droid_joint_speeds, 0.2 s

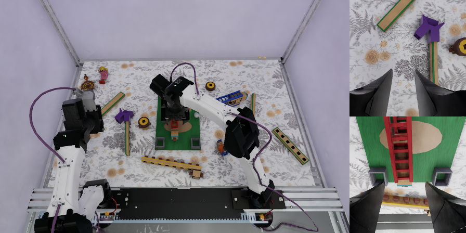R joints 48 124 116 -72 11 47, 296 22 117, 27 1 -96, 0 -100 -1, 61. L joints 8 52 47 -36 4 2, 263 331 168, 76 5 -65, 8 -100 2, 33. Camera -169 11 944, 51 1 -86, 1 -100 -1

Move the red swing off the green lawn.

[0.00, 0.04, -0.21, 0.25, -0.01, 0.00, 0.32, 0.02, 0.00, 0.00, 0.00, 0.03, 0.03, 0.64]
